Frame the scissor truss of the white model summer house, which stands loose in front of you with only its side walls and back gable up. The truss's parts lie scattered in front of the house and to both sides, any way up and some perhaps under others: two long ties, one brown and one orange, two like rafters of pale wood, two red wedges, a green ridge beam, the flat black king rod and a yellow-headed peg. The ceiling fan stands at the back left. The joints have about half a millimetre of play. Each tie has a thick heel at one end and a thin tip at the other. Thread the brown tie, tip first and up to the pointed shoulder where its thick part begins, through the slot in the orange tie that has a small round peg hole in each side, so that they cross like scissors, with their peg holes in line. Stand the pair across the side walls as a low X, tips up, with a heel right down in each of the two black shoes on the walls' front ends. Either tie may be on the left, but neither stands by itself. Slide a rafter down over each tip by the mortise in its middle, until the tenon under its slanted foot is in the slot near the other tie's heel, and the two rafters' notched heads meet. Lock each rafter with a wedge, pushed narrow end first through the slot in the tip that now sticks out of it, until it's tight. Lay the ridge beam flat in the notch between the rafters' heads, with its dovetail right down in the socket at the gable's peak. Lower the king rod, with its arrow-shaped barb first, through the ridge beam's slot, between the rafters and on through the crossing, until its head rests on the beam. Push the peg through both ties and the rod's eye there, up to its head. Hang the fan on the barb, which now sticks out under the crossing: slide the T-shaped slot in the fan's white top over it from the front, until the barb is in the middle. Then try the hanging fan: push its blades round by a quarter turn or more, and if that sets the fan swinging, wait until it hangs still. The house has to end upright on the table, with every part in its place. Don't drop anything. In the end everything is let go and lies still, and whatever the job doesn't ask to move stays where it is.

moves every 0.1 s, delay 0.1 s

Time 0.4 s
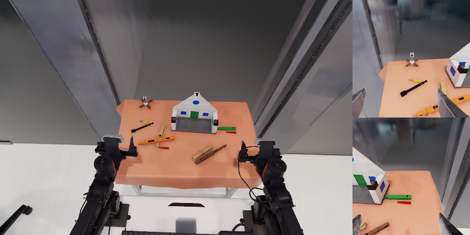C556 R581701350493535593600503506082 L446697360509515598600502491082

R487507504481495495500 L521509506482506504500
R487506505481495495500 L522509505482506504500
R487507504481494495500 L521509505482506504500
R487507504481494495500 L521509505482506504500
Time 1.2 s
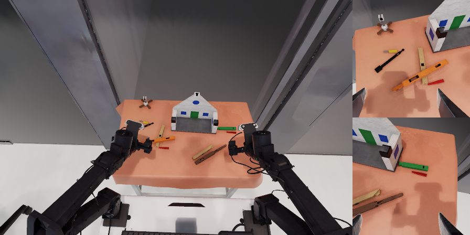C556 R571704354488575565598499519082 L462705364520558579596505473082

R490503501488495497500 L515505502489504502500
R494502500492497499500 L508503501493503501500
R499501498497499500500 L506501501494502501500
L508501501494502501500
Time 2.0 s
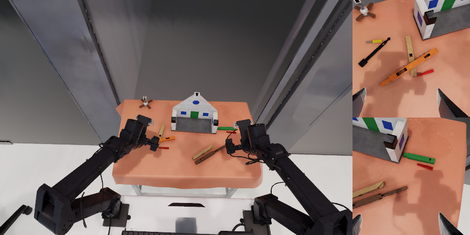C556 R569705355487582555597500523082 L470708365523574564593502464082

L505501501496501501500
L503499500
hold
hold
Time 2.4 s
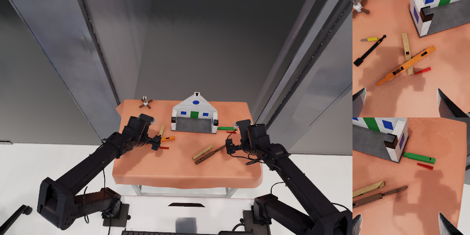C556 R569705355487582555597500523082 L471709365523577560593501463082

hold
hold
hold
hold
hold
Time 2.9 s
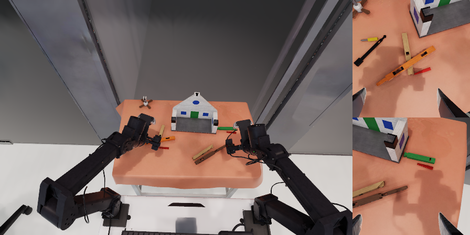C556 R569705355487582555597500524082 L471708365523577560593501463082

R494506500497507501460 L501503501499493499460
R488513500494514502460 L502507503498485498460
R488516501492519503462 L501509506498480498471
R490515502493521503481 L501508508499478498490
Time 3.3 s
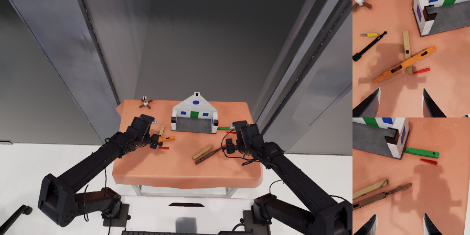C556 R565708354490585551599502516043 L472711365518578560596499473044

R491515502493522503493 L501506509500477497500
R490516501493522504500 L500507508499477497500
R490516501493522504500 L500507508499477497500
R490515500493522503500 L499508507499478498500
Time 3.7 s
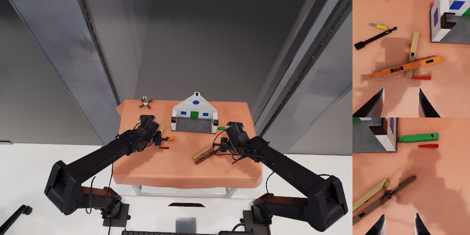C556 R559714355498590543599507491030 L474714368504579561600496499038

R490515500493522502500 L498509505499478498500
R491516500493522502500 L498509505498477499500
R491516500493522503500 L498509505498477499500
R491516500493521503500 L498509504498477499500
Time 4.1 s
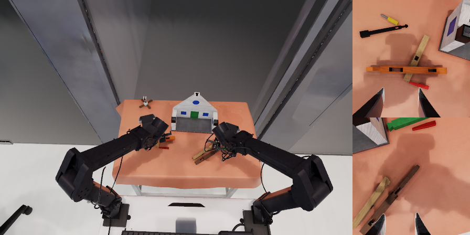C556 R553720356504594533594508466030 L475717370491581557596493526038

R490516499493521502500 L497509504498478499500
R489516498492521502500 L497509504498478499500
R488516497492521503500 L497509504498478499500
R489517497492520503500 L497509503499478500500
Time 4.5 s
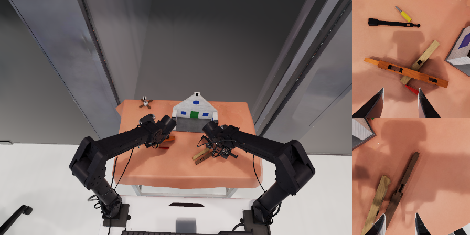C556 R547726357507597522582507443030 L477721372479584550586491551038

R489517497492520503500 L497508503499478500500
R489517497492520502500 L497508502498478500500
R488516496492520502500 L497508502498478500500
R488516496491520502500 L496509502498478500500
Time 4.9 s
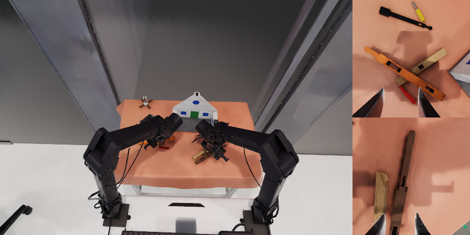C556 R542732358507599511565504424030 L478724374469586540569491572038

R495510496494514501500 L496509502497478500500
R501504496497507499500 L497509501497479500500
R504501497499502498500 L497510500497479499500
R503501498 L498510500496479499500
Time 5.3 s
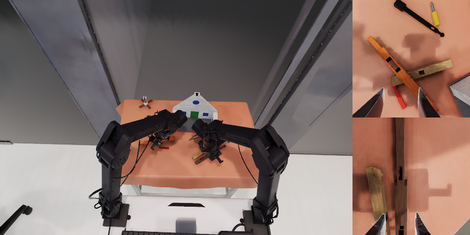C556 R539735358505600504554501416030 L479727377462588529547491588038

R503501498 L498509500496479499500
R503501498 L498509499496479500500
R503501499 L497509499496479500500
R503500500 L498509499496479499500
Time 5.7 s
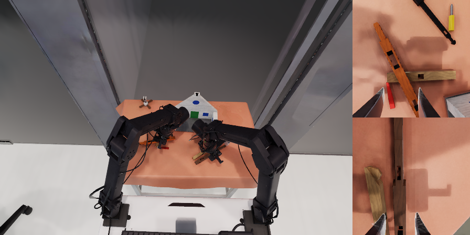C556 R539735357506600504554500416030 L480731379459590515522493597038

R502500500 L496506497497486500500
L496505497497488501500
L498505498497487501500
L497506498496487500500
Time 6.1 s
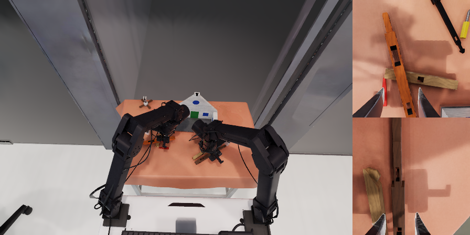C556 R539735357507600504553499416030 L481733380459591506502495600038

L496506497496487500500
L497506497496486500500
L498506497496486501500
L496503496497491502500
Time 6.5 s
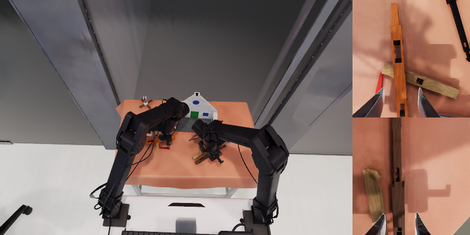C556 R539735357507600504553499416030 L482736381462592497485497599038

L495501495497497502500
L495499495498499502500
L495500495
L495500495
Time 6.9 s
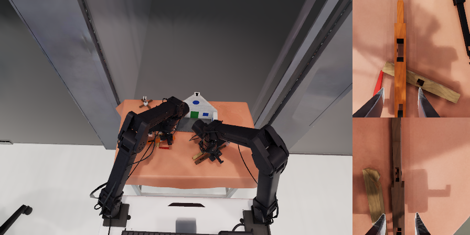C556 R539736357507600504553499416030 L482736381462592494479498598038

L495500495
L496499497
L497499498
L498500499
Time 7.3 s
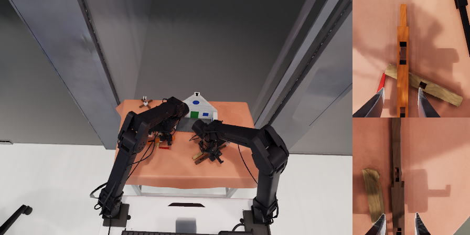C556 R539736357507600504553499416030 L481736380461592492479499598038

hold
hold
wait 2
R499506501 L499505501499500500500
R499511502501501500500 L499509501
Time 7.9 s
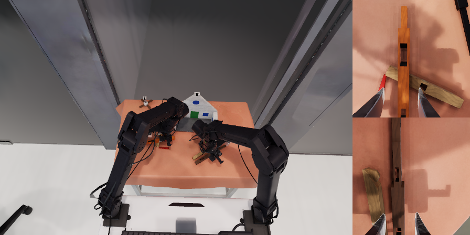C556 R539736357507600504553499416030 L481736380460591492479500598038

R498511503 L500511501498501499500
R498509503 L501511501
R498508502 L502510500
R499509501 L503510500
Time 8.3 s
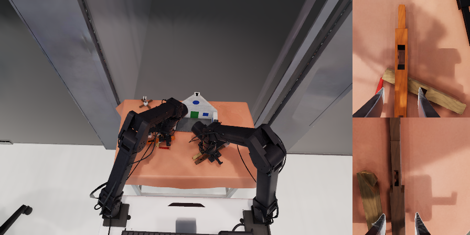C556 R539739358507600504553499415030 L480739380460591491479500598038

R498508502 L503511500
R498508502 L503511499
R499507502 L502510499
R499505501 L502507499
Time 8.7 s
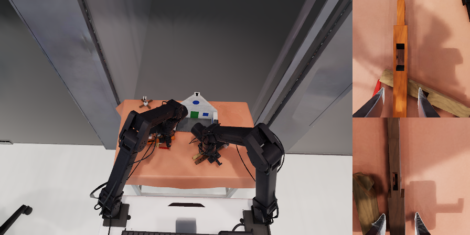C556 R539742358507600504553500415030 L480742380460591491479500598038

R499502501 L503504500
R499501501501500501470 L503503500499500499461
R499501501500500500470 L502503499499500499461
R499500501500500500485 L502502499499500499477
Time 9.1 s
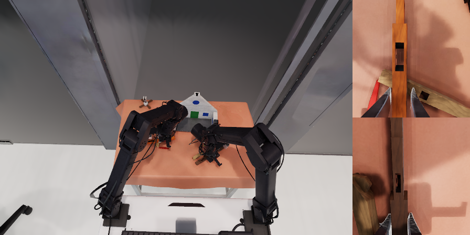C556 R539743358507600504553500415016 L480743380460591491479500598019

R499500501500500500485 L502502499499500499485
R499500501500500501485 L502502499499500499485
L502502499499500499485
L502502499
L502502499
L501502499
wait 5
R500488500501498500490 L501488500499501499490
R501475500501497500490 L500475499499502499490
R504473500503492500490 L498470499498507498490
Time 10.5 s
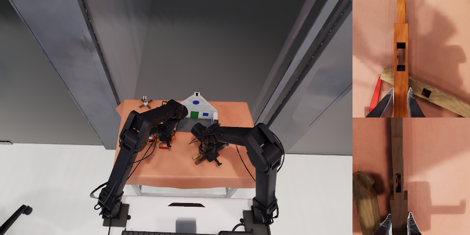C556 R539741358506600505553501415016 L481742380462592489480503598016

R506480499503488499490 L496470499497510497490
R508488499504483498490 L498476499495514495490
R508491500506480498490 L498480499494517493490
R507492503508479499490 L499481499494518492490
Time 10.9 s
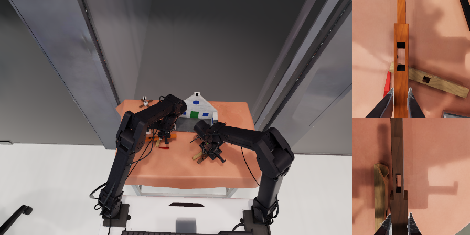C556 R540734357503600509566505425016 L482734379468594488493510599016

R506492504509479500490 L500481499495519492490
R506492505509479500490 L500481498496519492490
R506492505508479499490 L500481499497519491490
R505492504508479499490 L499482499497519491490
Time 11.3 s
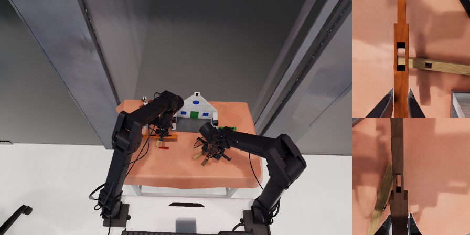C556 R542732356497598518584513446016 L484730378477597487518518597016

R505492503508478500490 L499483498497519492490
R504492503508478501490 L499483498498519492490
R503492504508478501490 L499482498499520491490
R503492504508479500490 L499482499500520491490
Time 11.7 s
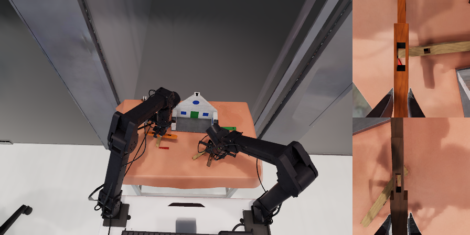C556 R544729356490596525594518472016 L485725377487598485543519589016

R503492503508479500490 L499483499501519491490
R503492503508478501490 L500484498502519491490
R503492503508478501490 L500484499502519491490
R503492504508478501490 L500484500503519490490
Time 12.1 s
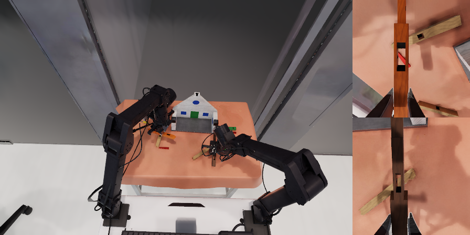C556 R546727356480594529598521499016 L486721376498599486565512575016

R502493504508478501490 L500484500504519490490
R502493507508478501490 L500483500505519491490
R502494509508478501490 L501484500505519491490
R503494511508478501490 L501484499505519491490
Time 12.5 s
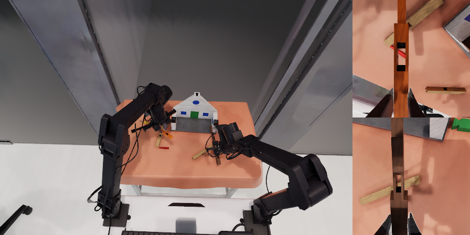C556 R549725358471591530594522526016 L487716376508599487581501558016

R502494512508478501490 L500484499506519490490
R502494513508477501490 L500484500507519490490
R502494513509477501490 L501484500508519490490
R502494512509477501490 L502485500508519491490
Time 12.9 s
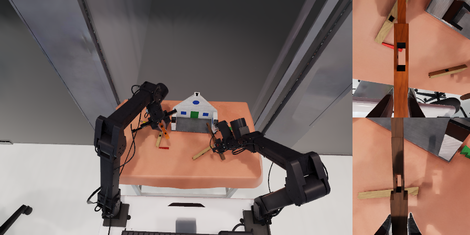C556 R551724362461588529583520552016 L488712375519597488592486537016

R501495512508477502490 L502484500509519491490
R501495511507477502490 L501484500509518491490
R502495509507478501490 L501484500510518490490
R502495508507478501490 L501485500510518490490
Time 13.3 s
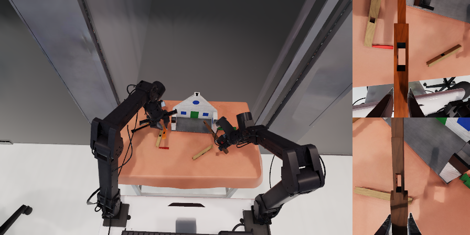C556 R554723367452584525566515574016 L490708374529595490595472513016

R502496509507477502490 L502485500511518490490
R502496508506477502490 L502484500511517491490
R502495507506477502490 L503484500512517491490
R502495507506477502490 L502484500512517491490
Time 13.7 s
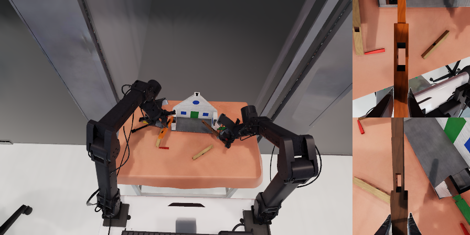C556 R556722373445582518543509590016 L490704373540591492591460489016

R503496506506478502490 L502484500513517490490
R500494505506479503490 L502484499513517490490
R498493504505480503490 L502484500514516491490
R490489502503485503490 L503484500514516491490
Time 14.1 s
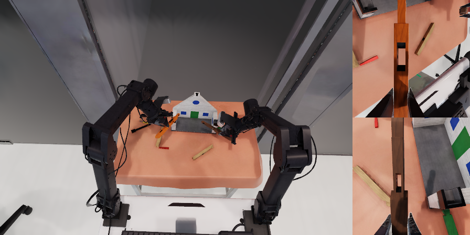C556 R558720378441580510518501598016 L491700372550587494580451465016

R484486500502490502490 L503484500515516491490
R487490498500495502490 L503484499515516491490
R493495497499498502490 L503484499515516491490
R498499497 L503484500516515491490
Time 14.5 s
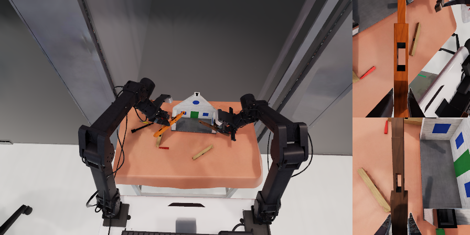C556 R554717379439579506507498600016 L492696371558581496565450443016

R499499498 L503484500516515491490
R499499498 L503484500517515491490
R499499498 L503484499517515491490
R499498498 L507489502517514491490
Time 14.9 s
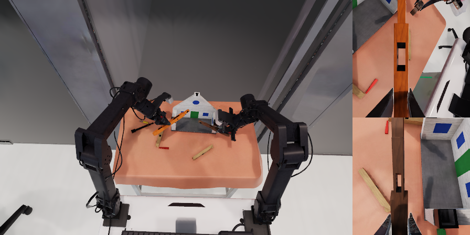C556 R554717379439579505507498600016 L493692371567575497547455424016

L510493505518514491490
L516502510518514491490
L522507513518514491490
L526512515518514491490
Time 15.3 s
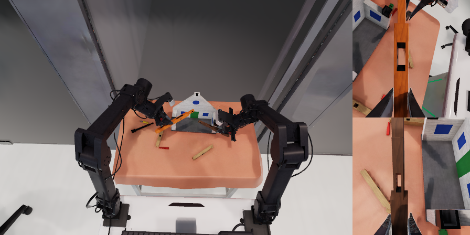C556 R554717379438578505507499600016 L497693372574567498528467410016

L526514517518513491490
L516506512513508494490
L514504511512507494490
L516504511512508494490
